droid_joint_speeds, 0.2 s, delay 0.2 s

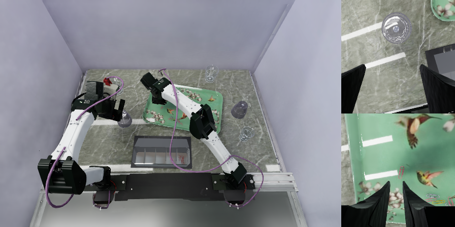R joints 43 148 145 -65 23 49, 431 51 65, 52 -6 -86, -16 -99 -3, 19. L joints -4 71 63 -48 8 12, 290 276 168, 54 -16 -83, -29 -96 -1, 86. Camera -178 6 948, 52 -1 -86, -1 -100 1

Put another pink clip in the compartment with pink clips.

[-0.01, -0.02, -0.06, 0.06, -0.02, -0.01, 0.78, 0.00, 0.00, 0.00, 0.00, 0.00, 0.00, 0.00]
